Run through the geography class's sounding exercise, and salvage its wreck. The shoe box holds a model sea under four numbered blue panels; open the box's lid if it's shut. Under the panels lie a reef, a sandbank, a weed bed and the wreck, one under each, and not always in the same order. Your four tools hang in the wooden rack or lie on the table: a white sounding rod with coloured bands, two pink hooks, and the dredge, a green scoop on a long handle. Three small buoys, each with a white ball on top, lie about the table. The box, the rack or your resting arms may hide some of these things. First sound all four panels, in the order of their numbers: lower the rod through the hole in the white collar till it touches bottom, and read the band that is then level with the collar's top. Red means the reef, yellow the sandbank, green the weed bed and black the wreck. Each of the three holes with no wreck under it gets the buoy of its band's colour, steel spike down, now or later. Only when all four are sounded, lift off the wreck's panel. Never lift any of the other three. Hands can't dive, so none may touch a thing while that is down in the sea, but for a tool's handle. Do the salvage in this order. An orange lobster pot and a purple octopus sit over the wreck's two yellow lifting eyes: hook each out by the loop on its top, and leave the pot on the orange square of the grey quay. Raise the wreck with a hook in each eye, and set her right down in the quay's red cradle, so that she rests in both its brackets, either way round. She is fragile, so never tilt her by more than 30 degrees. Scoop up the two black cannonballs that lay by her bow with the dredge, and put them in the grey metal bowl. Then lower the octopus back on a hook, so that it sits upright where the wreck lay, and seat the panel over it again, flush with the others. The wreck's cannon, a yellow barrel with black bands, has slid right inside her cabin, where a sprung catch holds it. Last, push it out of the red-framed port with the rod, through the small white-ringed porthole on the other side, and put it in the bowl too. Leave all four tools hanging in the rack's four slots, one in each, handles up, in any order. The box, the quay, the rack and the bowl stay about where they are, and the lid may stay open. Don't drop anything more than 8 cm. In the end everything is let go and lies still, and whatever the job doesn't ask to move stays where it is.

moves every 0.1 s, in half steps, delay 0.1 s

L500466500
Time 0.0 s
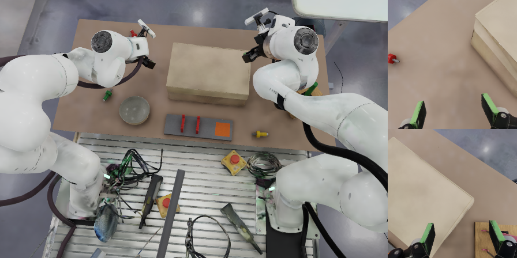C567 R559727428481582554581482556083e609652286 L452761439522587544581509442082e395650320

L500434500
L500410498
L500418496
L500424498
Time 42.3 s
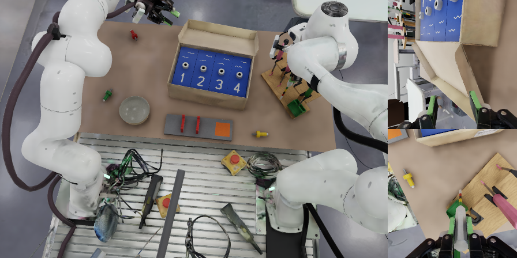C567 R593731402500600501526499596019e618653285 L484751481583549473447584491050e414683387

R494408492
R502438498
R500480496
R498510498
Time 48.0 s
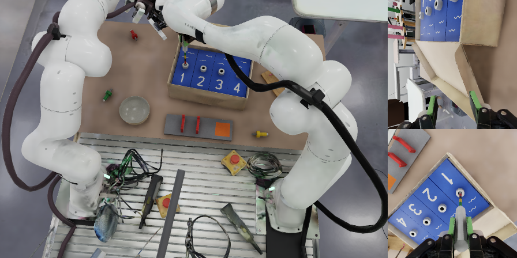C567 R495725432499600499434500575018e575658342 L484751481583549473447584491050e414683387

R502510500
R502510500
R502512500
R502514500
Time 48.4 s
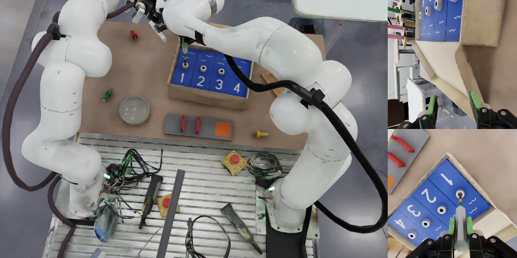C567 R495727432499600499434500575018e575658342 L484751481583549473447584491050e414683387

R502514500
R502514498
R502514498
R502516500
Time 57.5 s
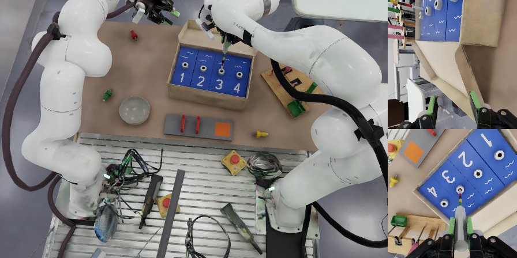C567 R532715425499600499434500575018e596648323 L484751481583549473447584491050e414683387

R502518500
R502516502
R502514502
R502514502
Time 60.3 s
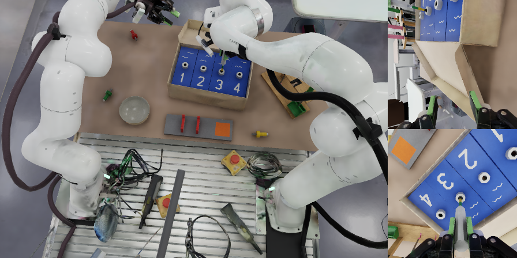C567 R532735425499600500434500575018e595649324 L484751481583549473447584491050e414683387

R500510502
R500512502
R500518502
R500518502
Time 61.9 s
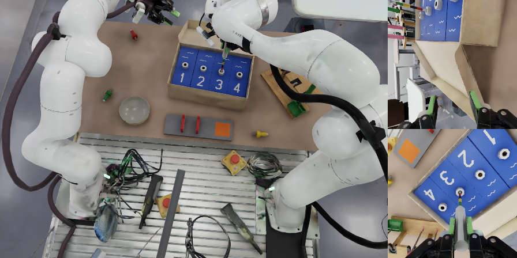C567 R533716425499600500434499575018e597648321 L484751481583549473447584491050e414683387

R536450494
R552480491
R552496489
R532504492
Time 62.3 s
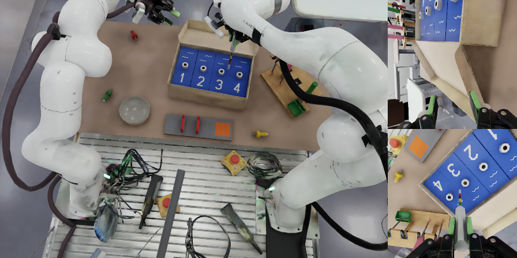C567 R542712423499600499434500575018e600648319 L484751481583549473447584491050e414683387

R526504495
R524500497
R532502494
R524500495
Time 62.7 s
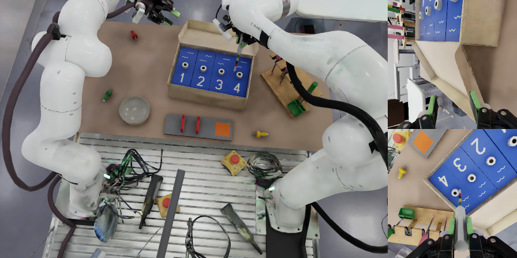C567 R547712422499600500434500575018e602647316 L484751481583549473447584491050e414683387

R514506495
R510510499
R512512499
R512512499
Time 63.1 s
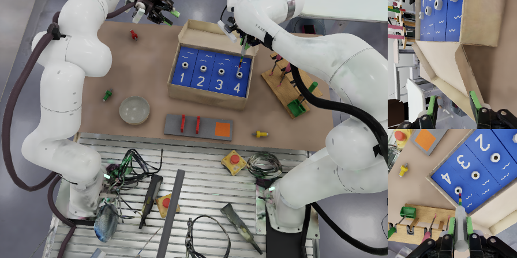C567 R549714422499600499434500575018e604647314 L484751481583549473447584491050e414683387

R512510497
R510508499
R506504500
hold
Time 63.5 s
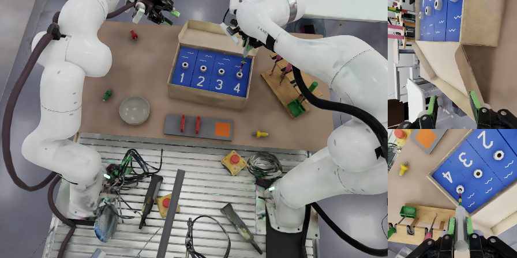C567 R551715422499600499434500575018e604647314 L484751481583549473447584491050e414683387

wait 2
R500506500
R500512500
R500516500
R500514500
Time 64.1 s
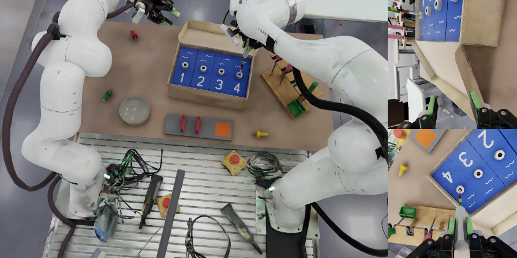C567 R551717421499600500434500575018e604647313 L484751481583549473447584491050e414683387

R500514500
R500514500
R500514500
R500514500
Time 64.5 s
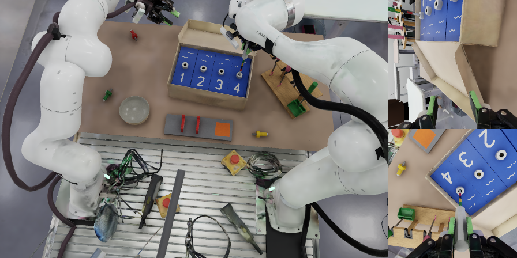C567 R551720421499600500434500575018e604647313 L484751481583549473447584491050e414683387

R500510500
R500512500
R500512500
R500516502
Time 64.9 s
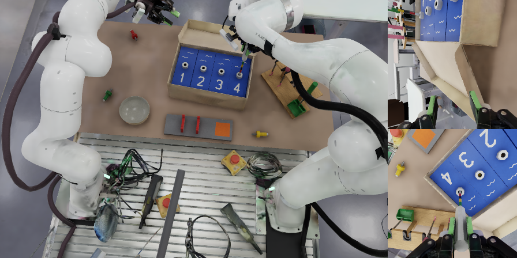C567 R551723421499600500434500575018e604647313 L484751481583549473447584491050e414683387

R500516502
R500514502
R500514502
R500510502
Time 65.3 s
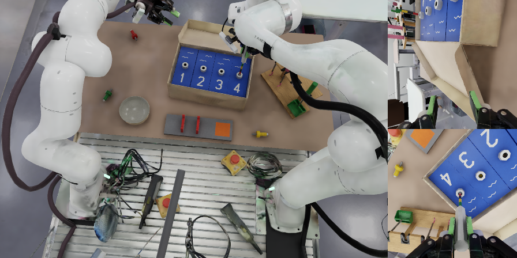C567 R551725421499600500434500575018e604647314 L484751481583549473447584491050e414683387

R500512502
R500514502
R502516502
R502516502
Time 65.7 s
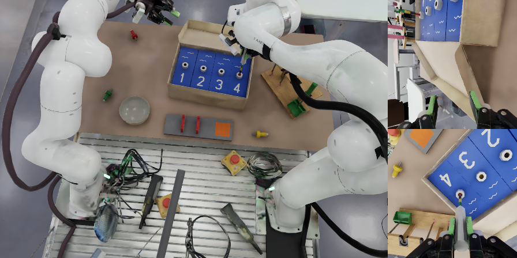C567 R551728421499600500434500575018e604647314 L484751481583549473447584491050e414683387

R500514502
R500516502
R500512502
R500510502
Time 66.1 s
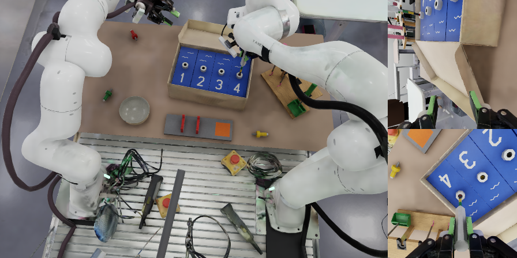C567 R551731421499600500434500575018e604647314 L484751481583549473447584491050e414683387

R500512502
R500516502
R500518502
R500514502
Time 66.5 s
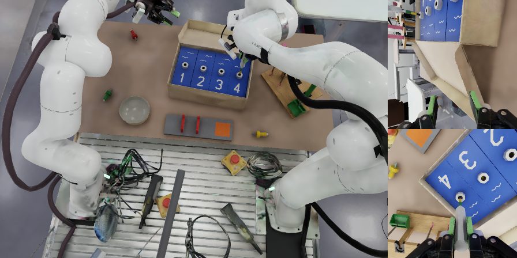C567 R551733421499600500434500575018e604647314 L484751481583549473447584491050e414683387

R500514502
R500510502
R500512502
R500512502
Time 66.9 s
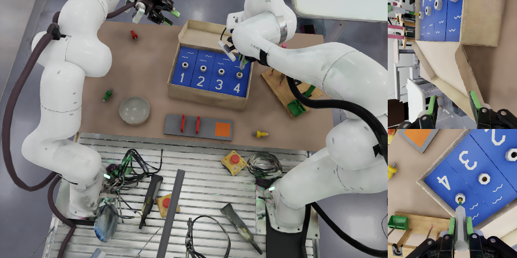C567 R551735421499600500434500575018e603647315 L484751481583549473447584491050e414683387

R500516502
R500516504
R500516502
R500516502
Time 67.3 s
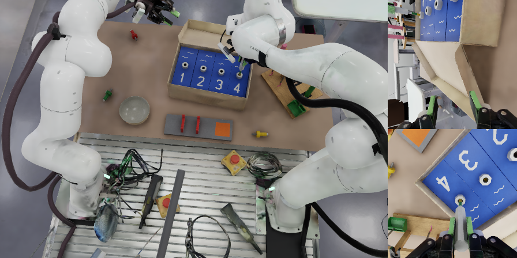C567 R551738421499600500434500575018e603647315 L484751481583549473447584491050e414683387

R500512502
R500510502
R500512502
R500516502
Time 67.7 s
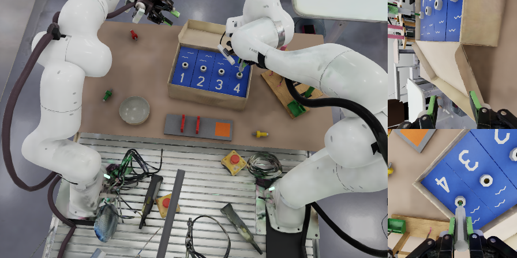C567 R551741421499600500434500575018e603647316 L484751481583549473447584491050e414683387

R500516502
R500516502
R500516502
R500512502
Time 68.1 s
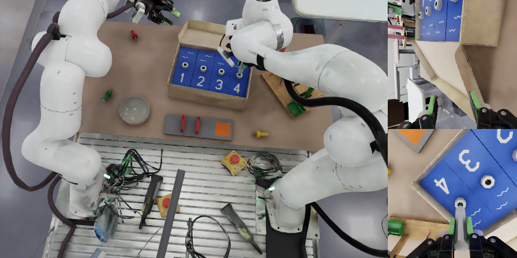C567 R551743421499600500434500575018e603647316 L484751481583549473447584491050e414683387

R500500500
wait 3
R500460500
R500418500
R500390498
R500396496
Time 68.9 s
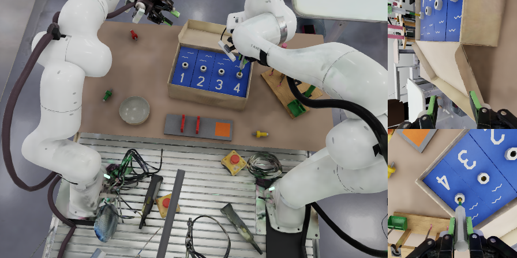C567 R551729421499600500434499575018e604647314 L484751481583549473447584491050e414683387

R500408500
R500404500
R500400498
R500402498
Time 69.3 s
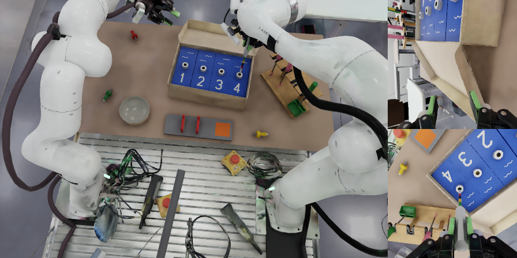C567 R551710421499600500434499575018e604647313 L484751481583549473447584491050e414683387

R498442500
R498484502
R498510502
hold
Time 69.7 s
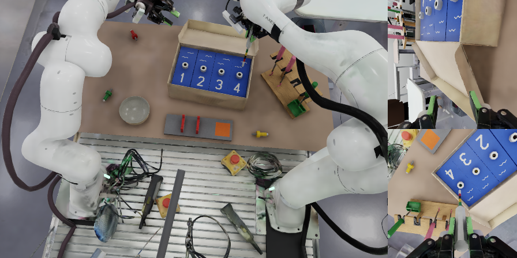C567 R551703421499600500434500575018e604647314 L484751481583549473447584491050e414683387

hold
hold
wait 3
R510508499500506500490e504500494
R538526494500522500490e511500475
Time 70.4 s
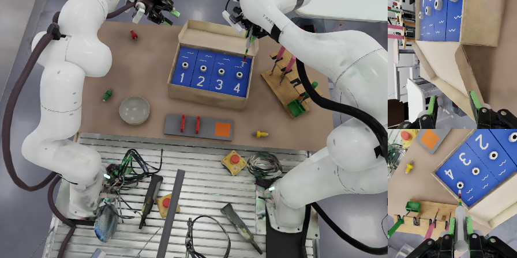C567 R551703421499600500436500577018e605647312 L484751481583549473447584491050e414683387

R575550484500544502490e521500449
R604572468500560502490e524504423
R616588452502570502490e519508407
R615600444502576500490e505514402
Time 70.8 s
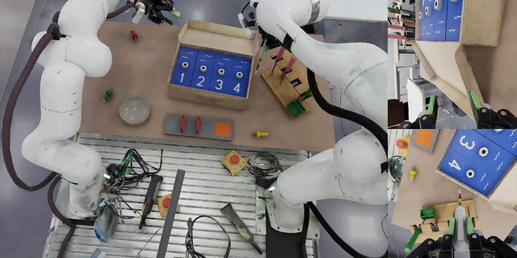C567 R575718414499600499480501598018e607649299 L484751481583549473447584491050e414683387

R607602436502576500490e493518402
R593594437502566498490e482520415
R569576448504552498490e478520433
R540546468504532498490e482514457
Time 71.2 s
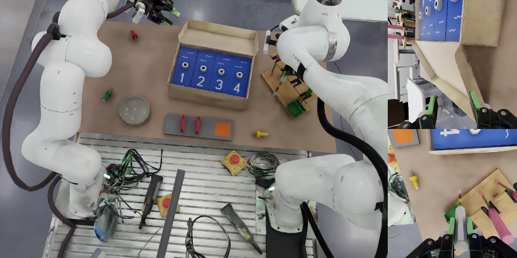C567 R592735403499600500522500598018e606651287 L484751481583549473447584491050e414683387

R513516489502512500490e491506484
hold
hold
hold
